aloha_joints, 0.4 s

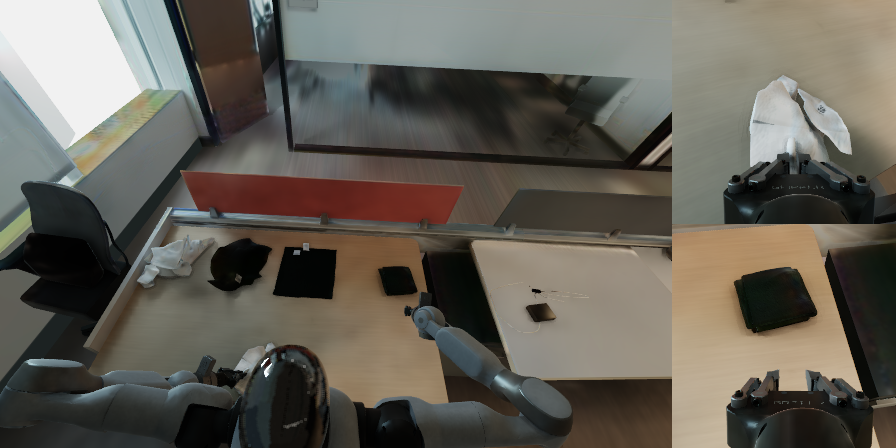R joints -118 -9 58 116 120 -24 40, 468 -407 175, 52 -7 -85, -14 -99 0, 32. L joints 68 20 41 -133 -79 -8 -3, 202 275 82, 37 -41 -83, -42 -88 24, 9. Camera -79 -62 1328, 66 0 -75, 4 -100 3
[1.181, 0.351, 0.718, -2.315, -1.376, -0.133, -0.057, 0.09, -2.054, -0.162, 1.017, 2.031, 2.103, -0.414, 0.699, 0.31]

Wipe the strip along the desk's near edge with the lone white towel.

[1.230, 0.482, 0.831, -2.171, -1.450, -0.348, -0.006, 0.00, -2.054, -0.162, 1.017, 2.031, 2.103, -0.414, 0.699, 0.32]
